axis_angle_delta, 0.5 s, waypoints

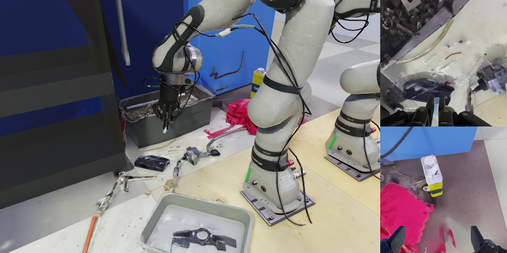R 347 -276 383, 47 -2 -88, 0 -100 2, 89. L 334 471 145, -16 22 -96, -59 -80 -8, 11. Camera -510 787 724, 75 -38 -54, -45 -89 0

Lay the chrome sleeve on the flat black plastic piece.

left position: -6.4 5.4 -8.9; rotation: 0.11 0.27 -0.96 30.6; gripper: 0.0
